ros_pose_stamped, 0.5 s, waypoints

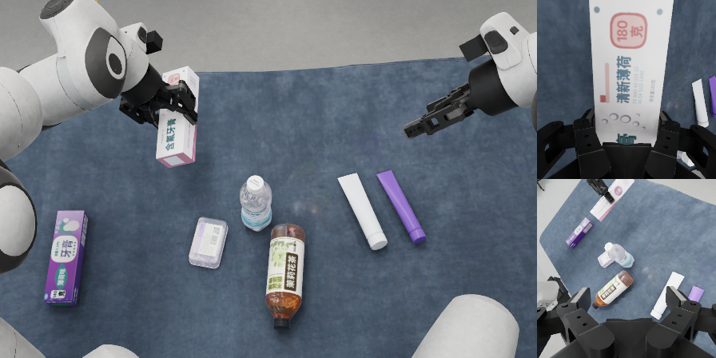R 385 -291 366, 13 63 -76, 63 -65 -43, 85. L 554 97 176, -10 -42 -90, -11 -90 43, 55. Camera -117 4 1195, 46 -5 -89, -12 -99 0
right_pose: {position: {x: 0.3855, y: -0.2913, z: 0.3659}, orientation: {x: -0.892, y: -0.293, z: -0.173, w: 0.298}}
right_gripper: {position: 0.0849}
left_pose: {position: {x: 0.5540, y: 0.0975, z: 0.1761}, orientation: {x: 0.973, y: -0.067, z: -0.037, w: 0.218}}
left_gripper: {position: 0.0553}

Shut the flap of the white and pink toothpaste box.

left_pose: {position: {x: 0.5736, y: 0.2755, z: 0.1087}, orientation: {x: 0.995, y: -0.055, z: -0.042, w: 0.068}}
left_gripper: {position: 0.0552}
